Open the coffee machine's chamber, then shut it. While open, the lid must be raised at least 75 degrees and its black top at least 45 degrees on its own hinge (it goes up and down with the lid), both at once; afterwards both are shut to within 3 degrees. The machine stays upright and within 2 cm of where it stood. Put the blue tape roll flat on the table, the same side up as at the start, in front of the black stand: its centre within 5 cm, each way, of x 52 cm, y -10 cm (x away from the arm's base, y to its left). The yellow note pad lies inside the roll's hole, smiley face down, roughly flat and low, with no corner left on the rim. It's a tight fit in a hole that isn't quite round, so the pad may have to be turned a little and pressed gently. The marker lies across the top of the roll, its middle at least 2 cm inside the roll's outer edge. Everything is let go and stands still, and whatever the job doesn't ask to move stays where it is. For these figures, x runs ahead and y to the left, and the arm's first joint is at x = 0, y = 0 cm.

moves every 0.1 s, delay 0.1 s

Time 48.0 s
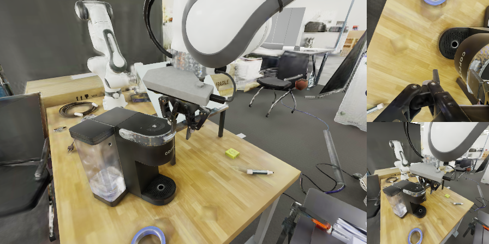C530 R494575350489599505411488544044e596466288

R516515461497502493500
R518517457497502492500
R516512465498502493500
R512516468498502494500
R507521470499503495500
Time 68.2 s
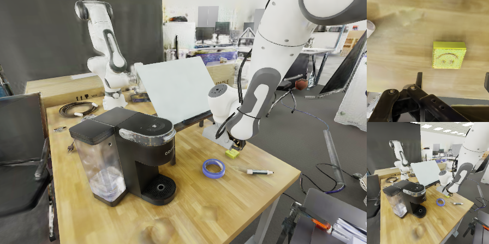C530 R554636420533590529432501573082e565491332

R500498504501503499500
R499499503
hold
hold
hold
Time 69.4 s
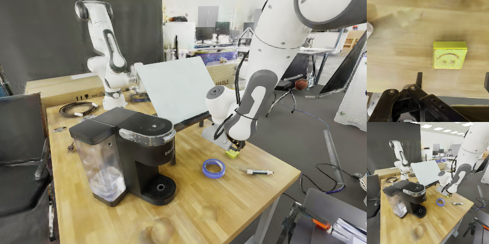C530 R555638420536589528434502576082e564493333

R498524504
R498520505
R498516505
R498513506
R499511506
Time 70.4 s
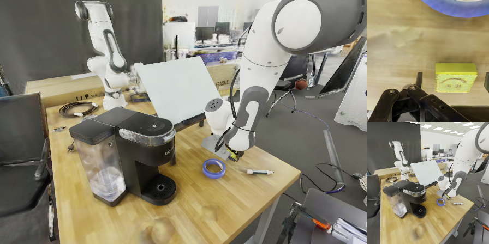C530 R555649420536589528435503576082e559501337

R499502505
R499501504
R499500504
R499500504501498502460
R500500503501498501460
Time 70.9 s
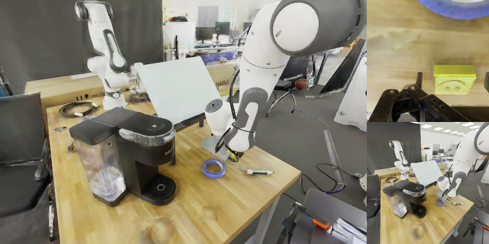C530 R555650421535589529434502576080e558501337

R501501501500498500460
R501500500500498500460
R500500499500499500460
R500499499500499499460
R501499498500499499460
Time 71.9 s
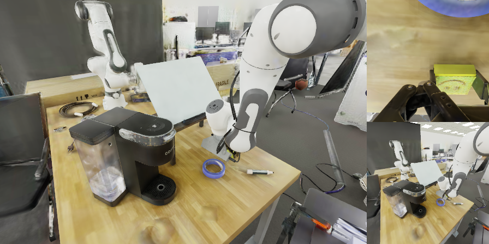C530 R555650421535589530433501574052e559501337

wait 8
R499488493494501506490
R497477488489501513490
R496474475485503519490
R496473465483504522490
R496475456483504523490
R493479450483504523490
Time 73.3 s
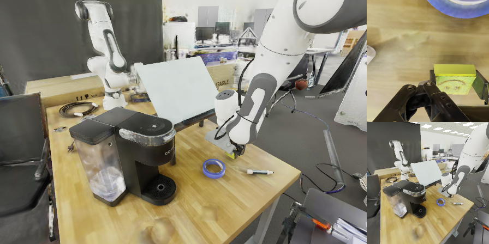C530 R554646415521596516436501576052e571494340

R492481448484504523490
R491482449484504523490
R492483451485504523490
R494483453485504523490
R495484454485504523490
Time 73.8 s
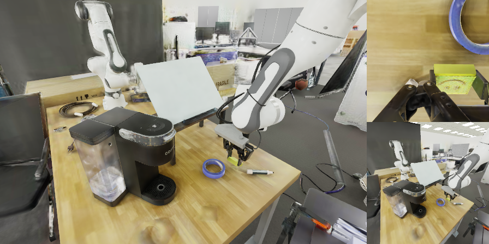C530 R551641396494600494440501580052e591485339

R495485454484505522490
R495488461485504523490
R494490469485504523490
R493493476485504524490
R490496481485504525490
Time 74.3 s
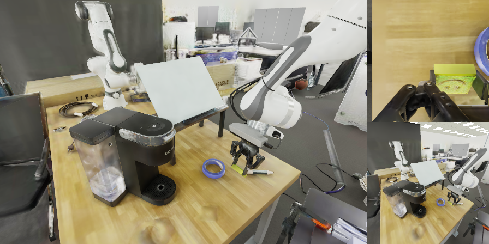C530 R551638379468592476443501582052e608483339

R488498483485504527490
R485499485485505528490
R483499489485505529490
R482498493485506529490
R482499500487506527490
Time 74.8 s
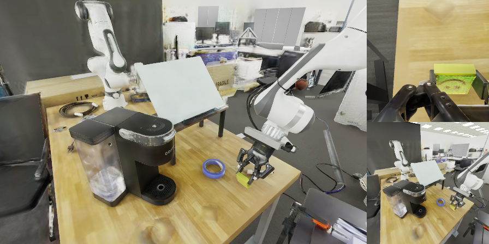C530 R552639368445574461444503583052e623490343

R482500506489506524490
R484502512490505522490
R486503514491504520490
R488505516493504516490
R490506516495504512490
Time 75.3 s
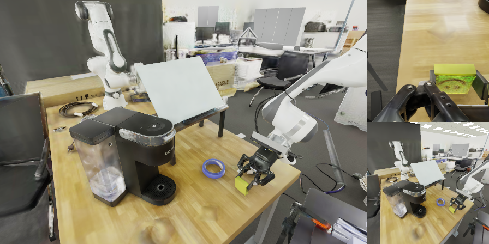C530 R550640365430554453446502584052e634502349

R492503515497504509490
R493503514499503507490
R495503513499502505490
R496502513499502505490
R496501512499502504490
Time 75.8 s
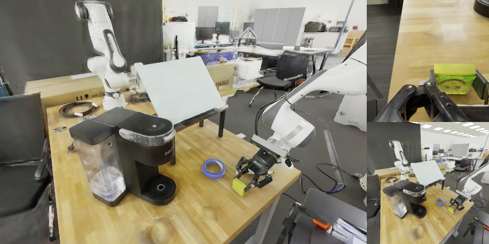C530 R548643366426548453447501585052e637508352

R496501512500502504490
R496501512500502503490
R496501512500502503490
R496501511500502503520
R497500510500502503520
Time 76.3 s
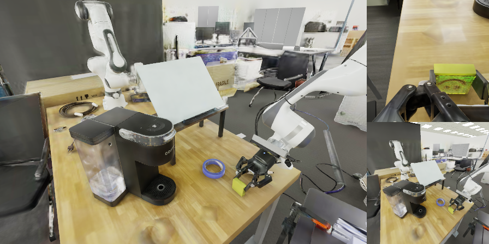C530 R548643366425547453447500585052e638509353

R497500508500502502520
R497499504499501502513
R498498501
R499498500
R500498499
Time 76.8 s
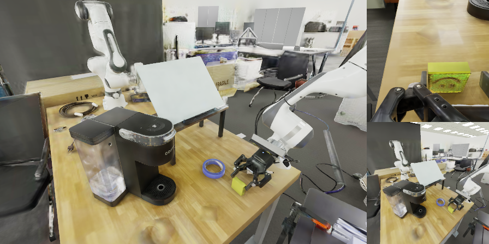C530 R548644369423545454448499586072e638512353

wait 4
R502499499
R502499500
R502499500
hold
hold
hold
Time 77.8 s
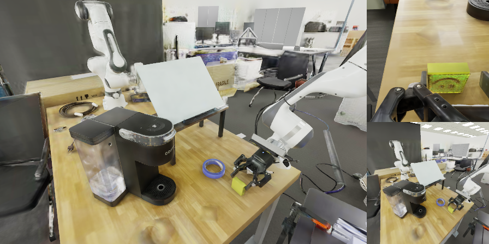C530 R548644369423545454448499586072e638511354

hold
hold
hold
hold
R500500498504501493512
R499500498508500486512
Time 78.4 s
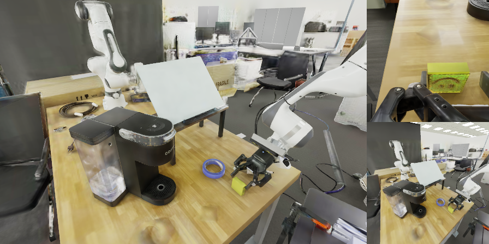C530 R548643369424545454448499586074e637510353

R499500497512500479509
R498498496514500475500
R499496495515500473500
R502495495515500473500
R505496496515500473500
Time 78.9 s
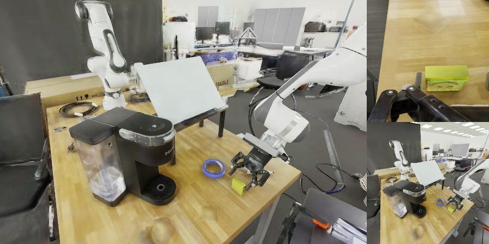C530 R546644369436567462448499585084e626499350

R506496497515501474500
R505497497515501474500
R505498498515501475500
R505499498515501475500
R505499500515501476500
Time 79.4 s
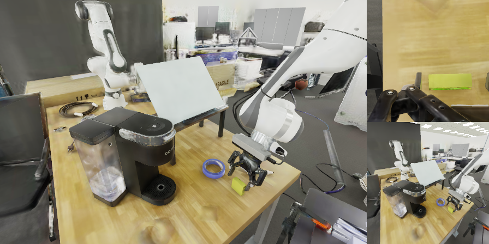C530 R546644368461589475448501585084e606487342

R505499500514500477500
R504498500514500479500
R503499500513500482500
R503500500512500484500
R503502499511500485500
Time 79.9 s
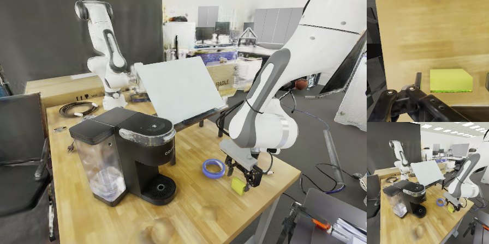C530 R547644368487599490448502585084e585481331

R504504499510500486500
R503505499510500486500
R503506499510500486500
R503507499510500485500
R504510499510499483500
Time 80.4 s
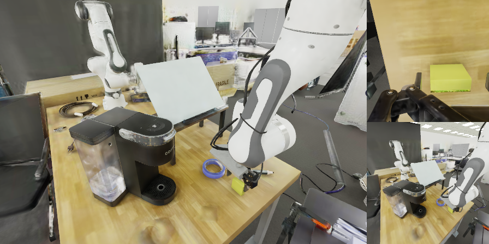C530 R547643367505600502449501586084e570480318

R506513499511499480500
R506514502512499478500
R505514506514498476500
R504514510516498474500
R505513514513498480500
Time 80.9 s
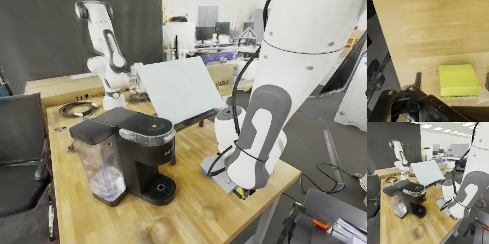C530 R547643363526596513450502587084e555484302

R505511517510497486500
R507509519506497492500
R509507518503498494500
R507505515502499496500
R505505512501498497500
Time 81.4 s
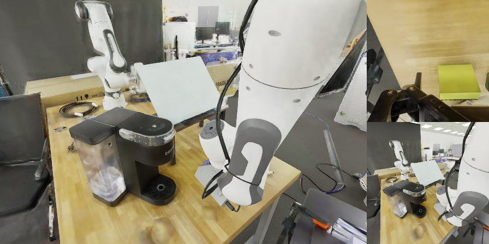C530 R547645364537590521450500586084e546491292

R503505509501498497500
R502505505
R500504501
R498503498
R498502497
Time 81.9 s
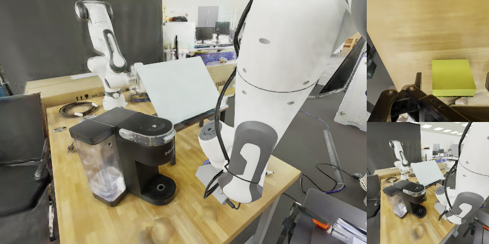C530 R548646368540589523448501586084e544492293

R499501498
hold
hold
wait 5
R499499499500500501460
R499499499500500501460
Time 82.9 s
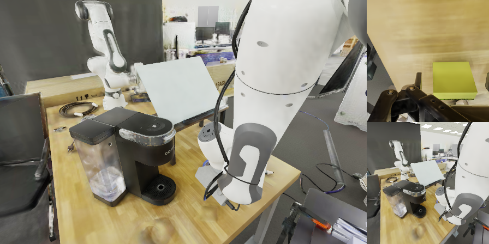C530 R548647367540589523448501586082e544493293

R499499499500500501460
R499499499500500501460
R499499499500500501460
R499499499500500501460
R500499499500500501460
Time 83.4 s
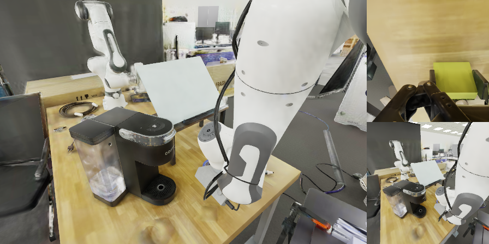C530 R548647367540589523448501586052e544493293

R500499499500500501460
hold
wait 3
R500488502496499506490
R499476505493498512490
R498474509490500518490
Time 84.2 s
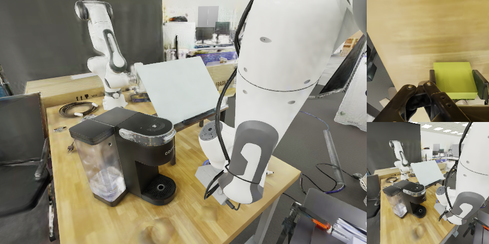C530 R548646367537590523448500585052e547491295

R498474511488503522490
R497479511487505523490
R495482511487506523490
R494485510489506522490
R494487510490506520490
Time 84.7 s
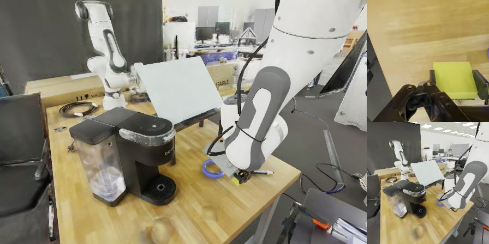C530 R547639373514599509453499588052e564480310

R494490509490506520490
R494493509489506520490
R493496511489506521490
R491499513488505521490
R488502514488505522490
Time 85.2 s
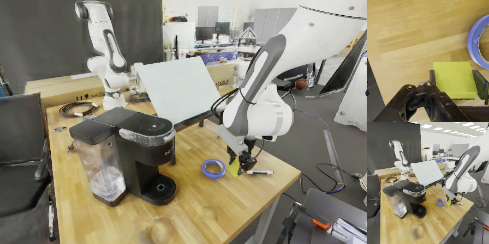C530 R547634379487599498463497593052e580476320

R485504516489505524490
R483507517490505525490
R482512518490505525490
R482516520490505525490
R481518521490506526490
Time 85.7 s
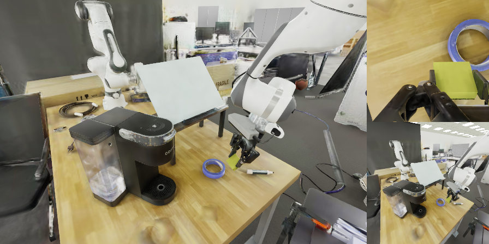C530 R546631386460591492471496596052e588477327

R482518515492504519490
R482518515493504518490
R480516513494504517490
R479514512494504518490
R482514509495503514490
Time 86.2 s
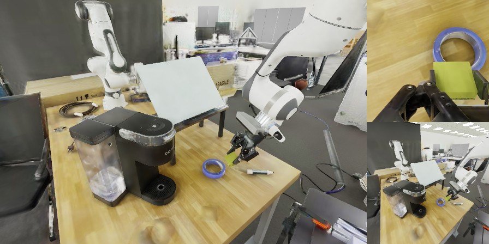C530 R545633392440579489478497598052e592482336

R484514508495502512490
R484513508495502512490
R483512508495503513490
R484512509495503513490
R485513509495503513490
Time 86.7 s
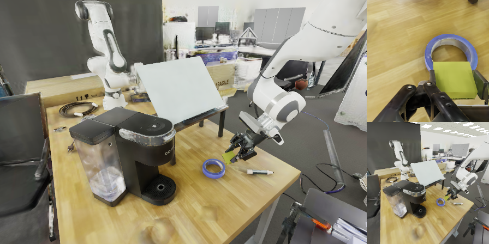C530 R544633396431571489481498598052e595486341

R486513506496503511490
R486512504497502508490
R486511501497501506490
R485510499497501505490
R485509499497500505490
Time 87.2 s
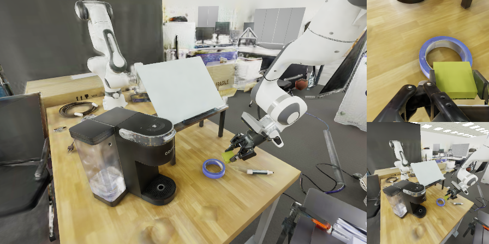C530 R544634398426566489484498599052e597489345

R486509499497501504490
R490510499498500503490
R494508500
R497505500
R498501501
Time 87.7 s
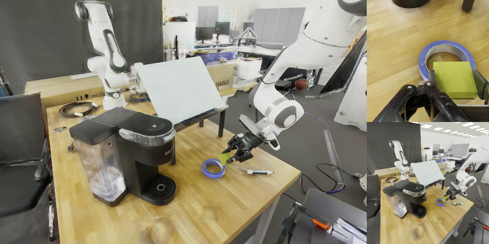C530 R540637397423563488484500599052e596492347

hold
R500497500
R500498499
R501498498
R501498498
R501498498
R502498498
R502498498
R502498498
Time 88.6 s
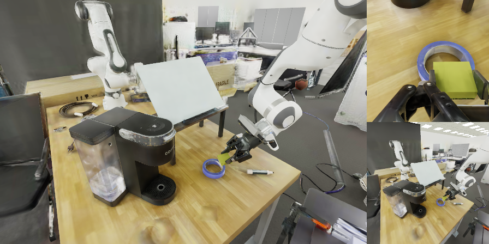C530 R540637398423563488484499599052e596493348

R502498498
R502499498
R501499497
R501500498
hold
